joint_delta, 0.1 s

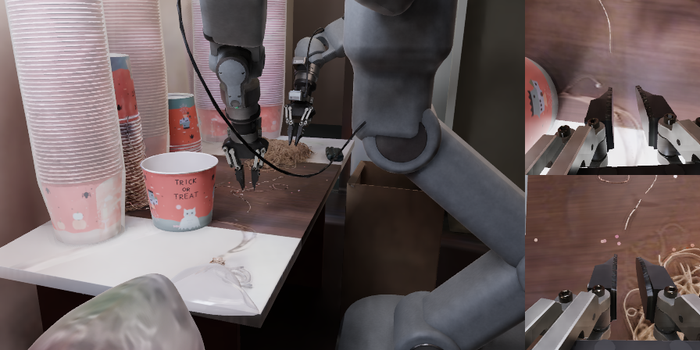R joints -135 7 74 113 28 -3 -55, 272 -271 87, 5 56 -83, 100 -8 0, 18. L joints 123 35 -56 -131 -65 28 8, 274 137 85, 5 -32 -95, -99 -17 1, 18. Camera -46 1098 428, 27 -91 -30, -96 -29 0

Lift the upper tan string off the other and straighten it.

R499498499502500498501500 L500500500500500500500499
